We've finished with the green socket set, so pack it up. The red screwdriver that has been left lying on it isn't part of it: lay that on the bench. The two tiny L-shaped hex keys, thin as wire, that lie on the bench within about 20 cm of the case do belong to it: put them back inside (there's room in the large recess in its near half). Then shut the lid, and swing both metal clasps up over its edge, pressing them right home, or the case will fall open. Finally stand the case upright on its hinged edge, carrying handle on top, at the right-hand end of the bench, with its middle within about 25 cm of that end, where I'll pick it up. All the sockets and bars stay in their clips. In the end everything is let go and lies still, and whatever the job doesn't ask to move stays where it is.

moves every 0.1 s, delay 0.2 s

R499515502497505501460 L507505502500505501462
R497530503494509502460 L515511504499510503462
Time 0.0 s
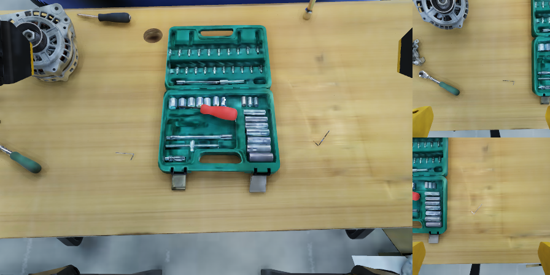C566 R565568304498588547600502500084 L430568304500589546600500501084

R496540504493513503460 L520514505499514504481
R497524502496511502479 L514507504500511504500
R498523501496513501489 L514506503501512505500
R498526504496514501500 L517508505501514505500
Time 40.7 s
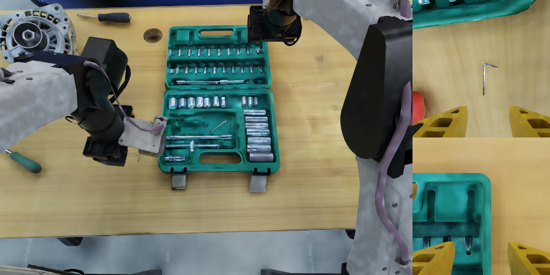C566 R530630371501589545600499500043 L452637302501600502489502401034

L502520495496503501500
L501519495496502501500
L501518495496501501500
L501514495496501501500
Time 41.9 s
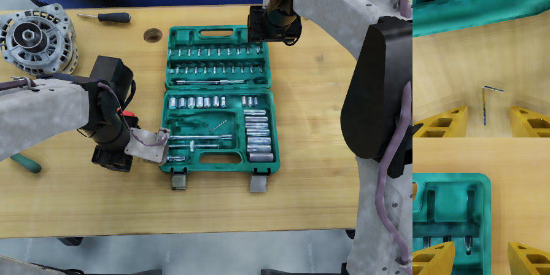C566 R530630371501589545600499500043 L452645302501600502486502401034

L501508495497501501500
L501508495497501501500
L501508495497501501500
L501508495497501501500
L501508495497501501495
L501508495497501501495
L501508495497501501493
L501508495497501501493
L501508496497501501493
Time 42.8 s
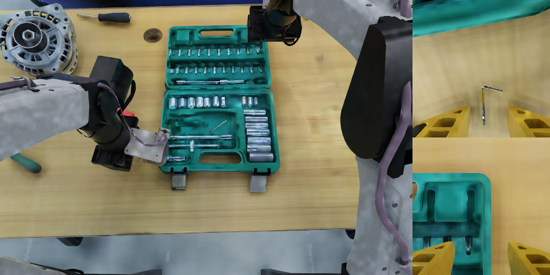C566 R530630371501589545600499500043 L452645302501600501486502401027

L501508496497501501493
L501508496497501501493
L501508496497501501493
L501508496497501501493
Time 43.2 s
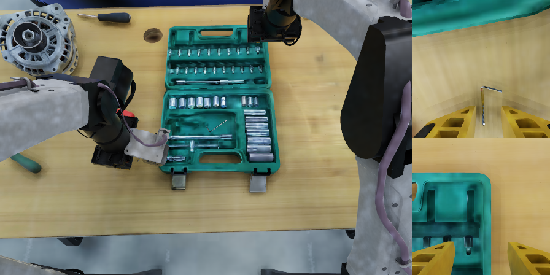C566 R530630371501589545600499500043 L452646302501600501486502401017

L501508496497501501494
L501508496497501501495
L501508496497501501495
L501508496497501501495
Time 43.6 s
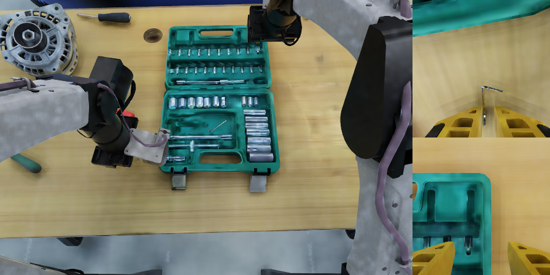C566 R530630371501589545600499500043 L452646302501600502486502401005

L501508496497501501500
L501508496497501501500
L501508496497501501500
L501508496497501501506
L501508496497501501500
L501485497497501501500
L500463498497501501500
L509449508
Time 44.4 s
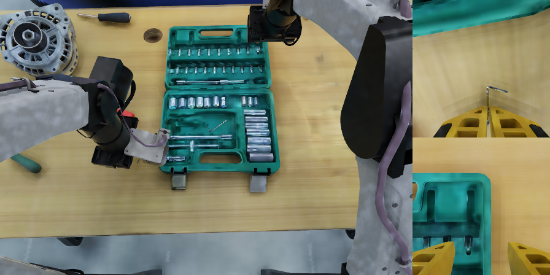C566 R530630371501589545600499500043 L452645301501600500486500401001

L519441526508501498500
L532455530509500498500
L539472525506499499500
L539483521504497499500
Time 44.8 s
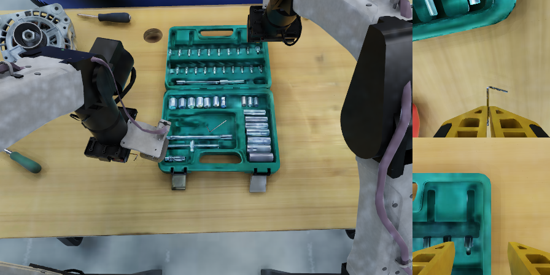C566 R530630371501589545600499500043 L455632302500600496483496402001

L538492519502496500500
L539494518501495500500
L543495519501495500500
L531494515502495499500
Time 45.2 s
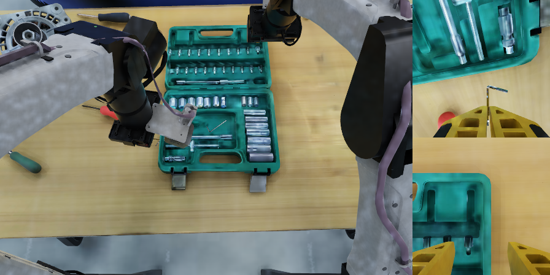C566 R530630371501589545600499500043 L468630307500600498481498402001

L531494515502495499500
L535493517502496499500
L541495519502497499500
L532495514501497499500
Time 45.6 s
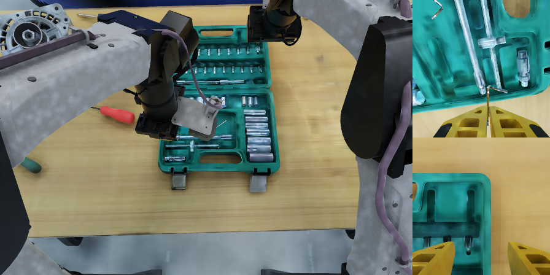C566 R530630371501589545600499500043 L478630311500600498482498402001

L526495512501496500500
L524494512501496500500
L525494512502497499500
L522495510502497499500
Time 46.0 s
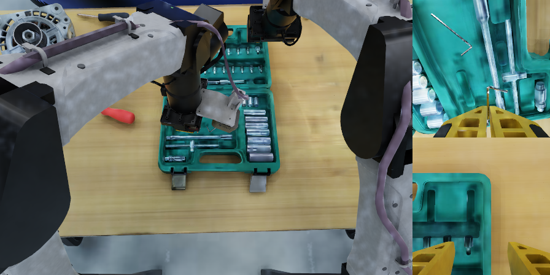C566 R530630371501589545600499500043 L487630314500600498483498402001

L518495508502497499500
L516495508
L515495507
L514495507
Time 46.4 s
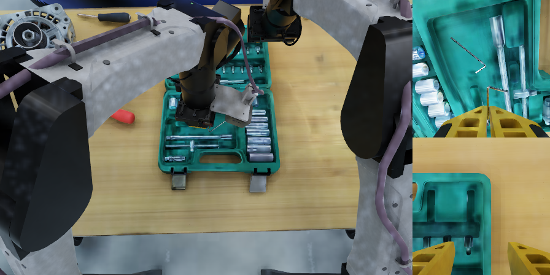C566 R530630371501589545600499500043 L492631316500600499483499401001

L514495507
L514495507
L512495506
L509495504
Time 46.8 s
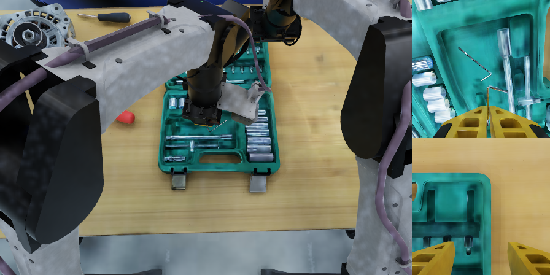C566 R530630371501589545600499500043 L495631317500600499484499401001

L507494504
L506494504
L506495504
L506495504
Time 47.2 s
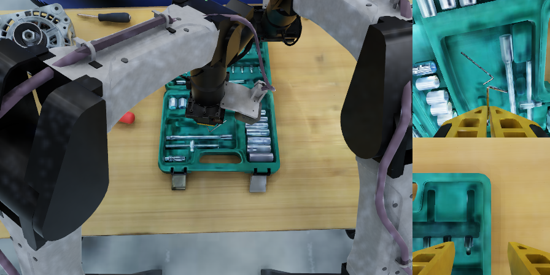C566 R530630371501589545600499500043 L495631317500600499484499401001

L506495504
L506495504
L506495504
L506495504
L506495504
L506495504
L506495504
L505496503
L503498501
hold
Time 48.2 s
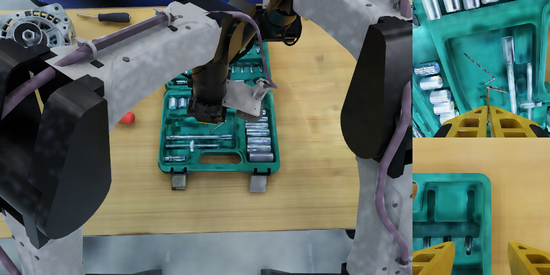C566 R530630371501589545600499500043 L497630318501600499485499401001

hold
hold
hold
L499514501
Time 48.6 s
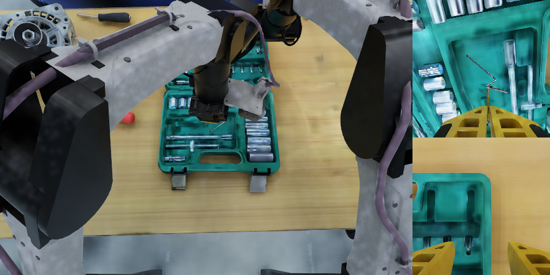C566 R530630371501589545600499500043 L497629318501600499486499401001

L500527502
L498535500
L493538493496500503500
L493532492496500503500
L494526493497500502500
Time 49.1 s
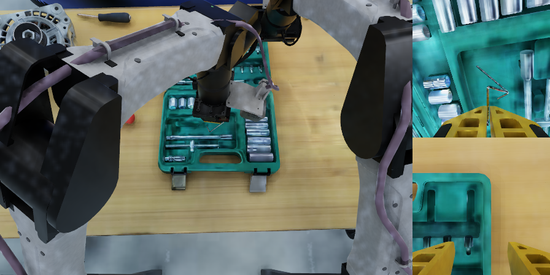C566 R530630371501589545600499500043 L498637320502600501485501401001

L494517493
L494512493
L494509493498500502514
L494508494498500502514
